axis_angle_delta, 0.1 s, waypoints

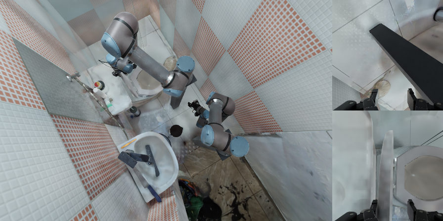R 390 -658 881, 1 -1 -100, -100 0 -1, 50. L -100 -153 494, 7 -67 -73, 80 -40 45, 50. Camera 332 32 2267, -8 -14 -99, -86 51 0

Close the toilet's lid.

right position: -0.4 0.1 0.0; rotation: 0.75 0.27 0.60 0.8; gripper: 5.0
left position: -0.1 0.0 0.0; rotation: 0.77 -0.23 0.60 0.7; gripper: 5.0
